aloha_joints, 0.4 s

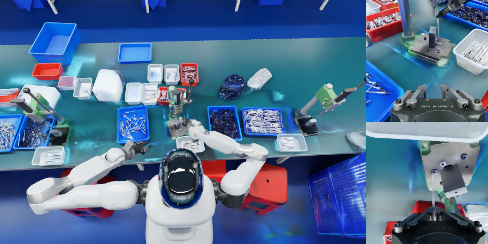R joints -19 54 -41 108 -84 25 -60, 556 -44 132, 68 22 -70, -22 97 9, 6. L joints -41 5 117 -129 -63 15 1, 370 186 137, 53 -53 -67, -71 -71 1, 27. Camera -143 11 1407, 47 -3 -88, -3 -100 2
[-0.712, 0.081, 2.037, -2.249, -1.092, 0.269, 0.014, 0.26, -0.330, 0.945, -0.723, 1.890, -1.471, 0.437, -1.041, 0.06]

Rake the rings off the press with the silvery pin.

[-0.712, 0.081, 2.037, -2.249, -1.092, 0.269, 0.014, 0.28, -0.341, 0.959, -0.736, 1.862, -1.490, 0.426, -1.018, 0.00]
